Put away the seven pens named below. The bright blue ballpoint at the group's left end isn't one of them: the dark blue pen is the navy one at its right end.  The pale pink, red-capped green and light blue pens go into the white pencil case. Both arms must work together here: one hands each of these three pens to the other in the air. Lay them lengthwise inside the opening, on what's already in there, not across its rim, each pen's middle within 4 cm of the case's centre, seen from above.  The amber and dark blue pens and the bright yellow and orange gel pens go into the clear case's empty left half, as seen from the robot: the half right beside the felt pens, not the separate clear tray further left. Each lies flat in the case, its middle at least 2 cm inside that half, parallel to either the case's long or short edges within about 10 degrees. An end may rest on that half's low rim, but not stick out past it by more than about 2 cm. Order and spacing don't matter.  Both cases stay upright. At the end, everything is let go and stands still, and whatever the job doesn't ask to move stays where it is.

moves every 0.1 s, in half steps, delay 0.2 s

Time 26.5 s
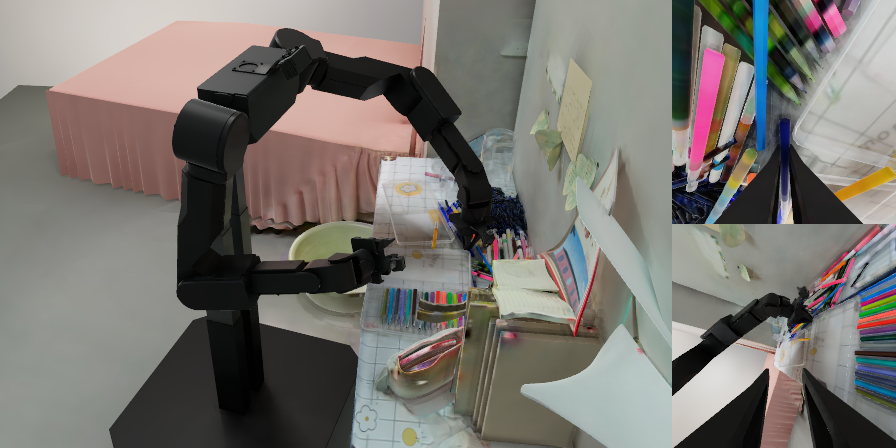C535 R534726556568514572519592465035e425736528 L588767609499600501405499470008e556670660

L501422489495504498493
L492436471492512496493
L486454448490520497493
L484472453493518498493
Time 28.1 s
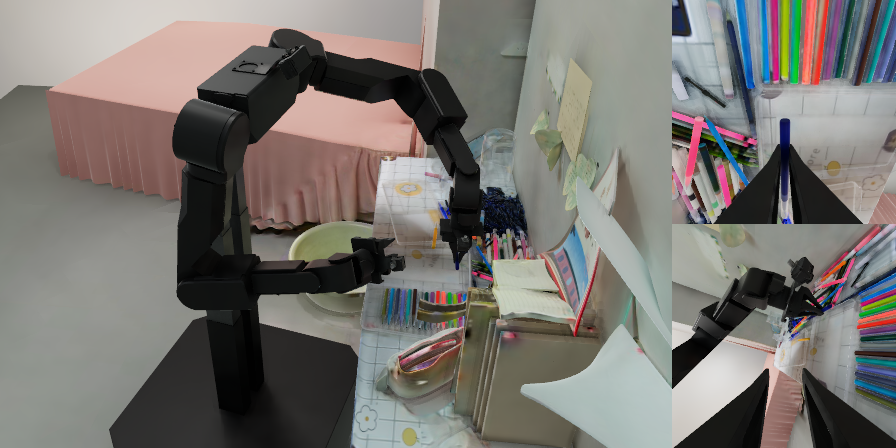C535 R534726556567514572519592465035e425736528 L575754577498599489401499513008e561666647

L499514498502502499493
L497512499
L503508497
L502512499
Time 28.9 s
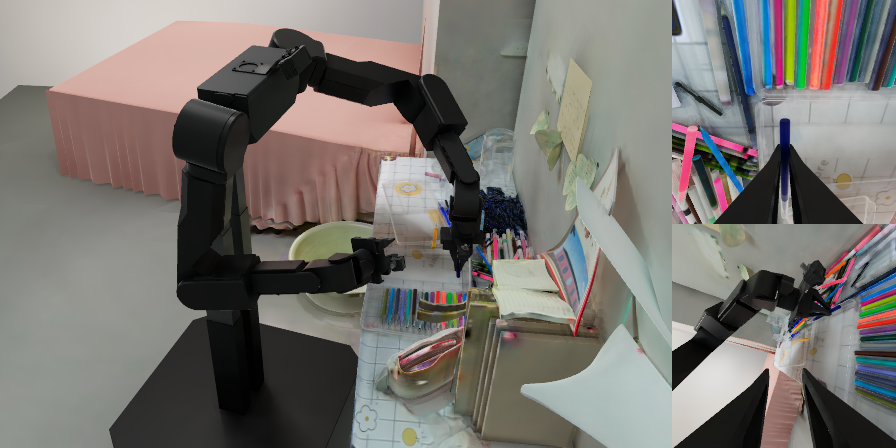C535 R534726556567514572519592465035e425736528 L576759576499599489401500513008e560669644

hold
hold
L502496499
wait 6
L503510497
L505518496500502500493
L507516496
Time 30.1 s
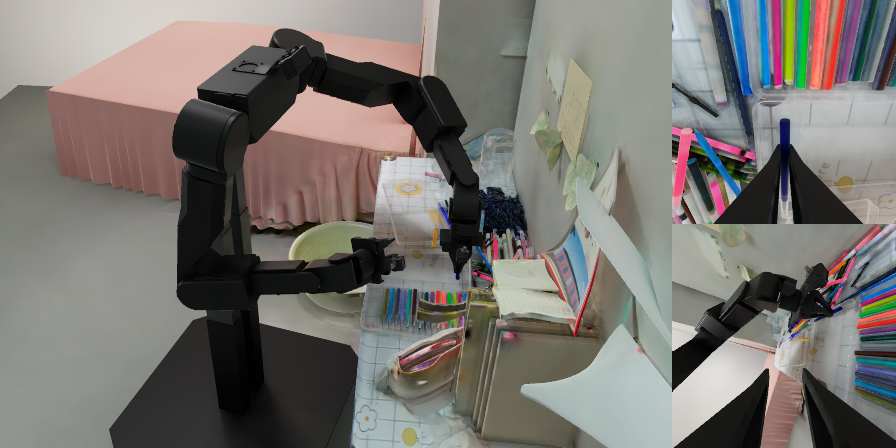C535 R534726556567514572519592465035e425736528 L576761576499599489401500514008e560670643

L502518499
L501520502
L499520503
L498518501
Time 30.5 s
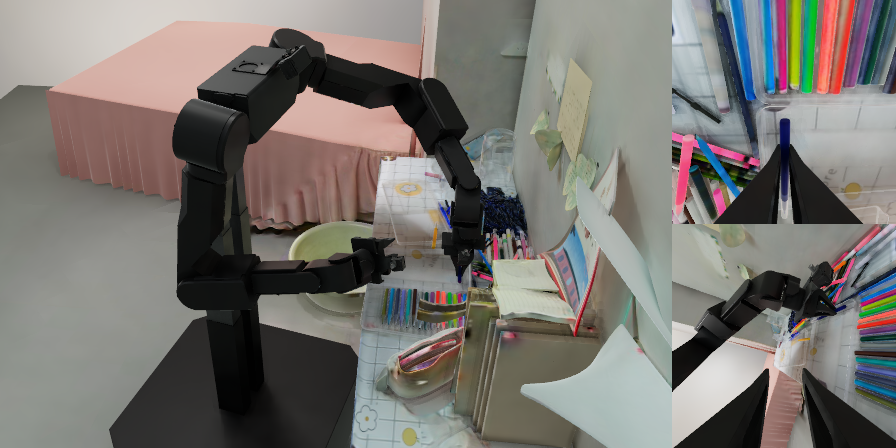C535 R534726556567514572519592465035e425736528 L577762575499599489401501515008e560670642

L498518501
L498518501
L496514501501500502515
L498508501501500502515
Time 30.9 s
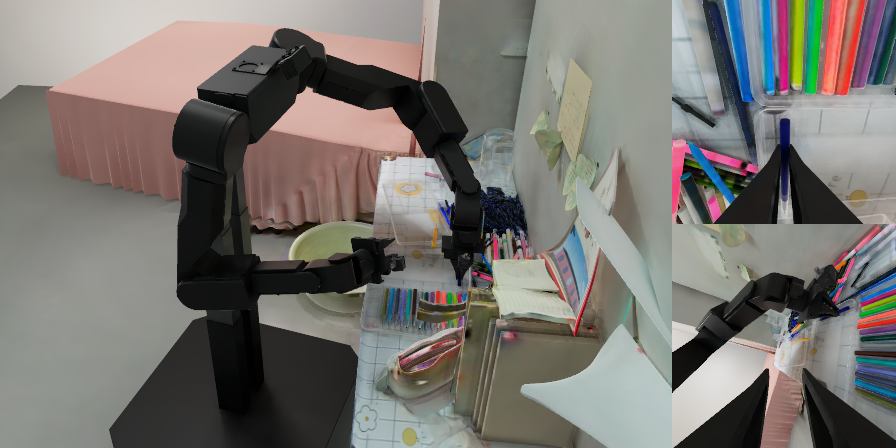C535 R534726556567514572519592465035e425736528 L578765575499599489401501515008e560672640

L501504502500500500512
hold
L498504501
L496504501
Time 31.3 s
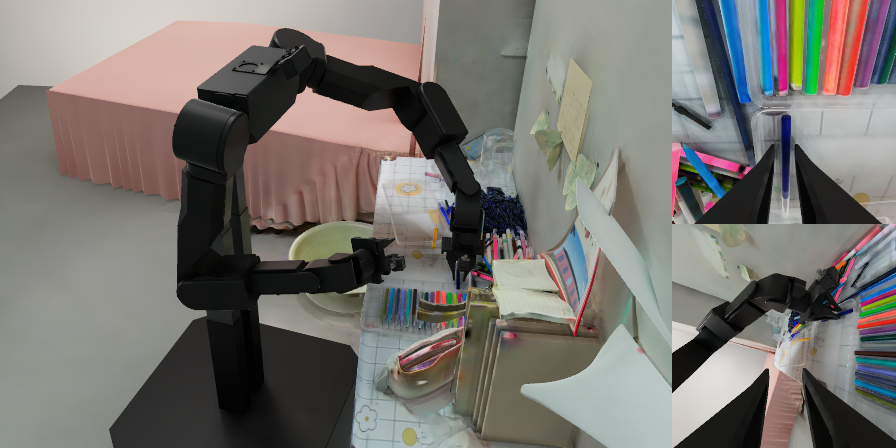C535 R534726556567514572519592465035e425736528 L577766575499599489401500515021e560672640

L498504501
L496504501
L496504501
L496504501
L496504501
L496504501
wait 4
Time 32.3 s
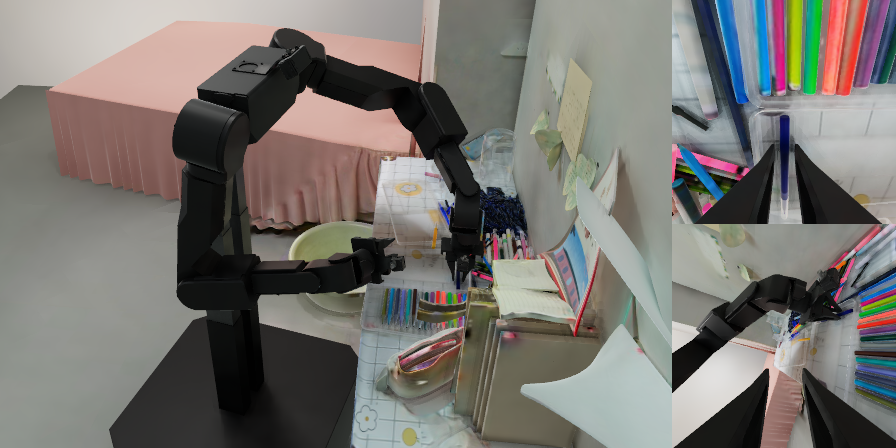C535 R534726556567514572519592465035e425736528 L577767575498599489401500515021e560672640

L507490496
L514480493
L516462492
L518446490
L518434504
L515430518
L533446554501498497500
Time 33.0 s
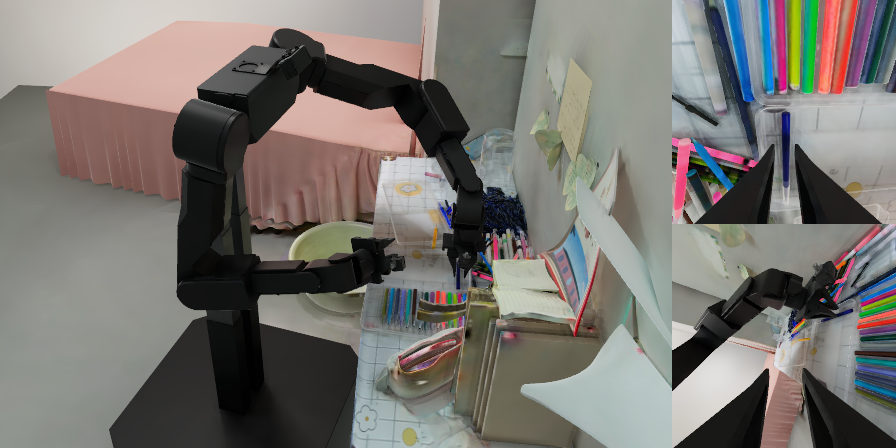C535 R534726556568514572519592465035e425736528 L577762574498600491401499517021e561670640

L543466570503500497500
L544478572
L545482575503498497500
L550482584505498496500
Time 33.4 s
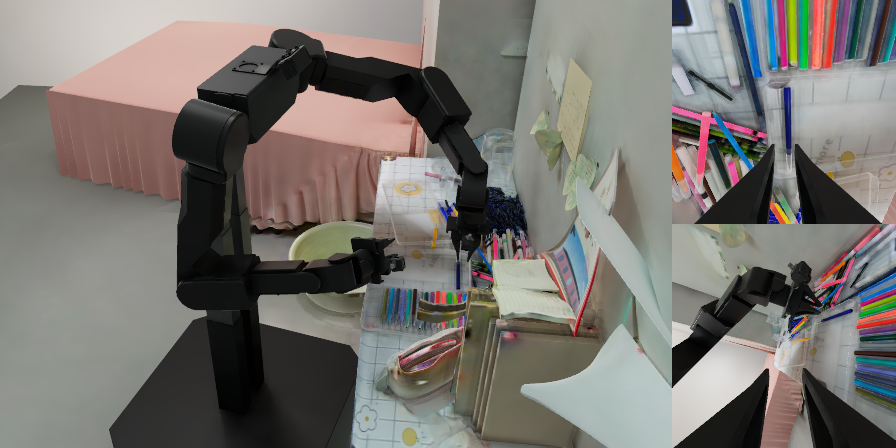C535 R534726556568514572519592465035e425736528 L580754580497600491402498519021e561665646

L553480585504496494500
L541484558502494495500
L537484557503496497500
L537484565505500496500
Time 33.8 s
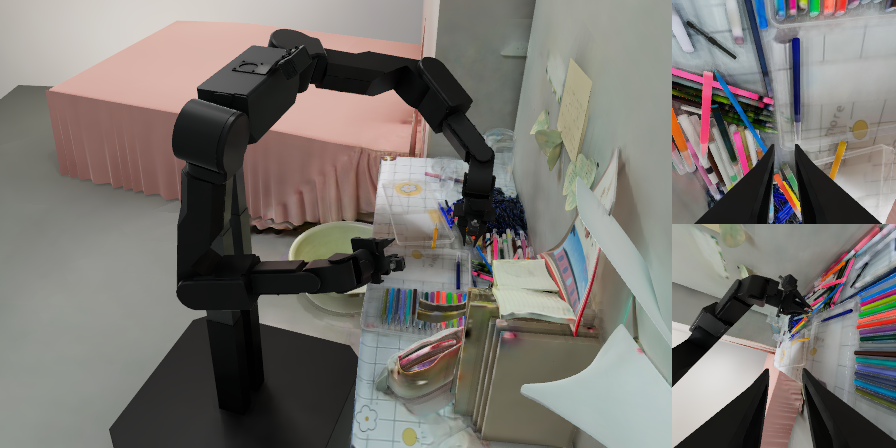C535 R534726556568514572519592465035e425736528 L585753593497600493402499522021e560661653

L550480584506496494500
L542482566503494497500
L538484561503494497500
L539482565503498497500
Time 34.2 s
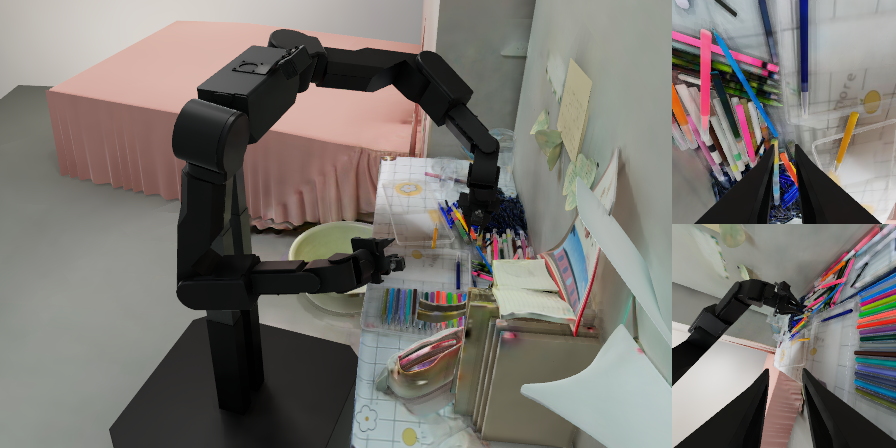C535 R534726556568514572519592465035e425736528 L591751604498600495403499523021e559658657

L548478583505496496500
L553478592506494494500
L546482584504494494500
L532484557503494497500
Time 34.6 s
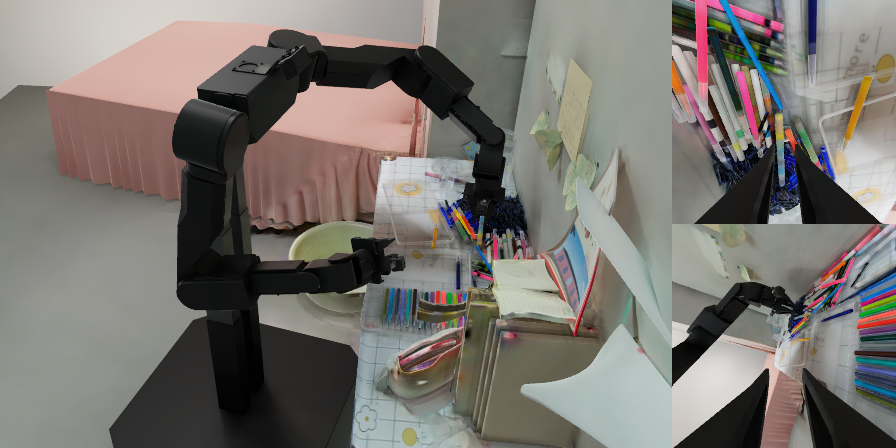C535 R534726556568514572519592465035e425736528 L595750613498600497403498526021e559656660

L522498539503494497500
L516512528
L508522523
L501528516
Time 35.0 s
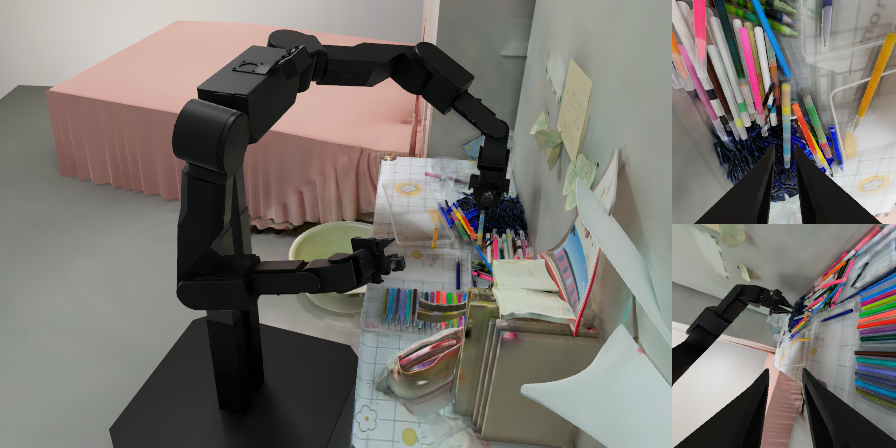C535 R534726556568514572519592465035e425736528 L600749623500600499403500525021e558655662

L498518511
L501512508
L503510503
L501516504
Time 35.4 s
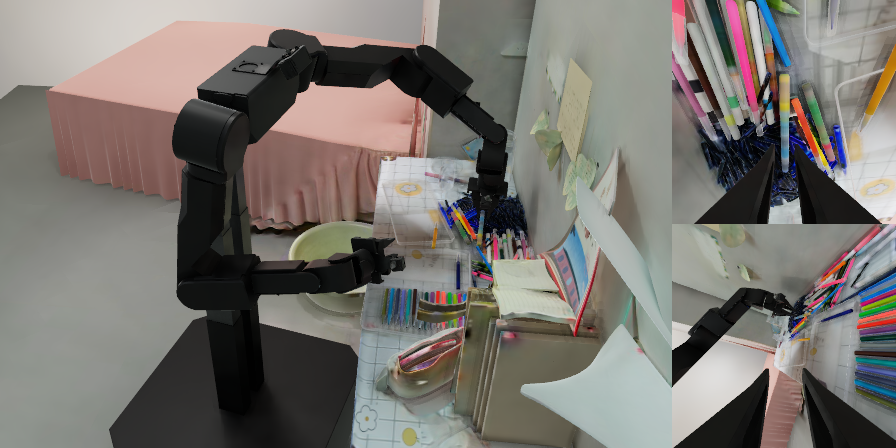C535 R534726556568514572519592465035e425736528 L600753626499600500403499524021e558657662

L501516502
L502512499
L501512497
L502514499
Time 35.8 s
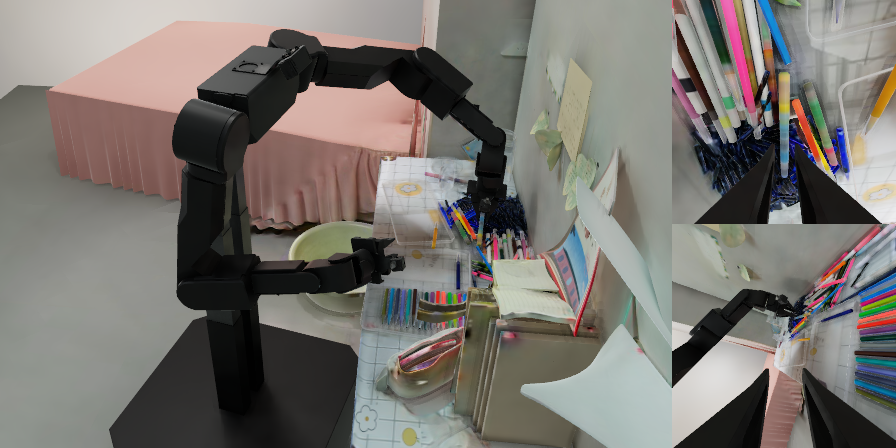C535 R534726556568514572519592465035e425736528 L600756627499600500403500524021e558658662

L500512500
L502506499
hold
L504500501
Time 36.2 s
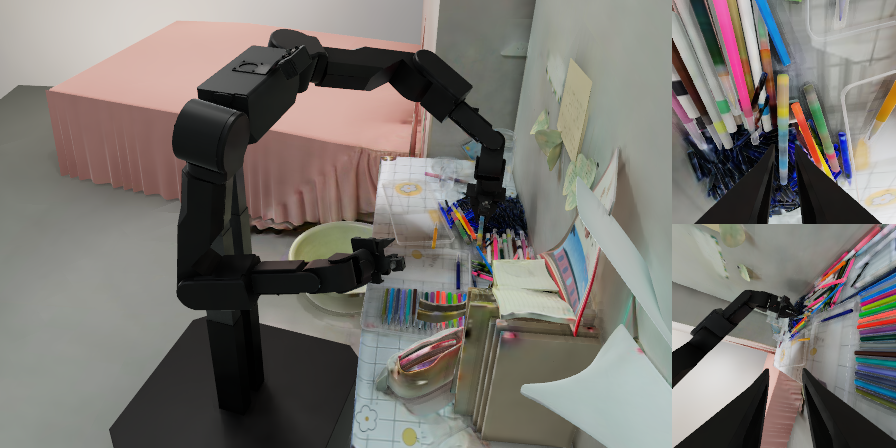C535 R534726556568514572519592465035e425736528 L599758627499600500403499524021e558659661

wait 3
L503506501
L503512501
L501512502
L499512503
L501512502
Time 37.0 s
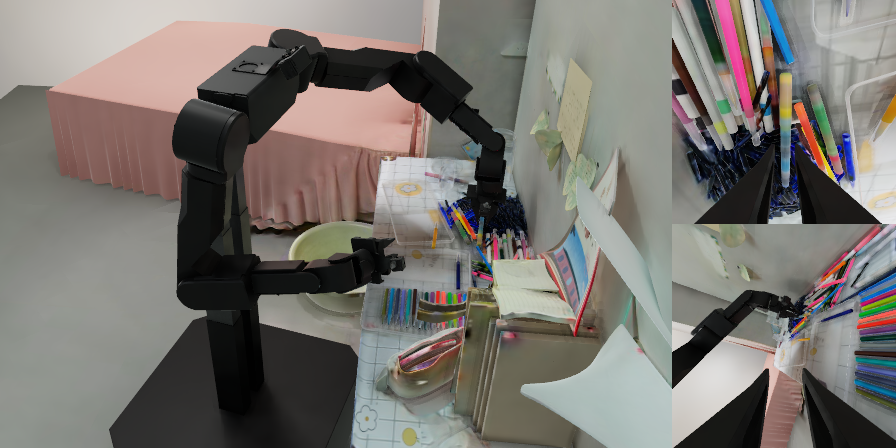C535 R534726556568514572519592465035e425736528 L600759627500600500403500523021e558660660

L501516502
L500518500
L500516500
L500516500
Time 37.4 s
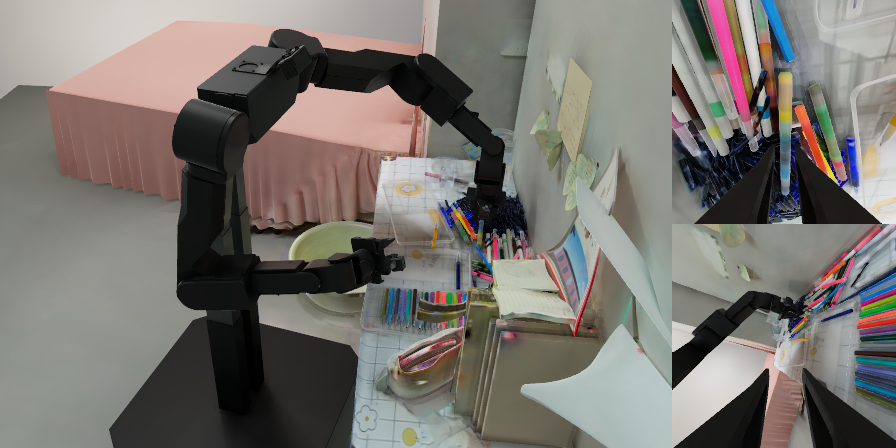C535 R534726556568514572519592465035e425736528 L600762627500600500403500524021e558661659

L501510502
L500504500
L501500502500500500479
L500500500500500500479
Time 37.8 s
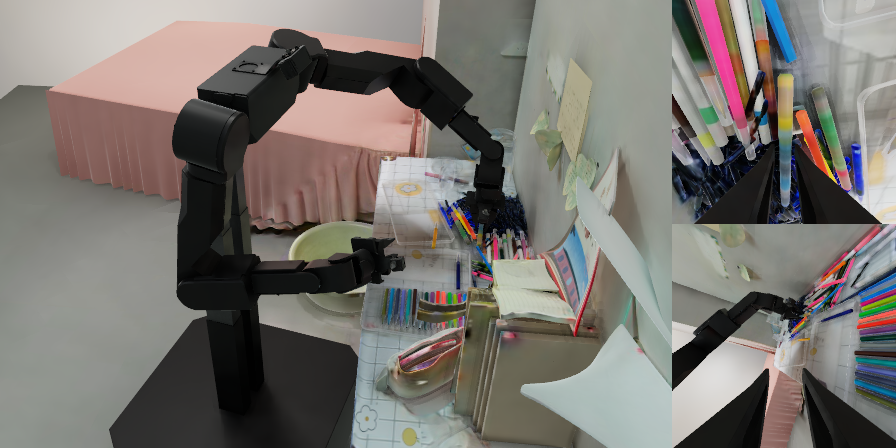C535 R534726556568514572519592465035e425736528 L600764627500600500403500523021e558663658

L501500502500500500490
L500500500500500500490
L501500502500500500490
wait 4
L511490501
L519480500
L522462501
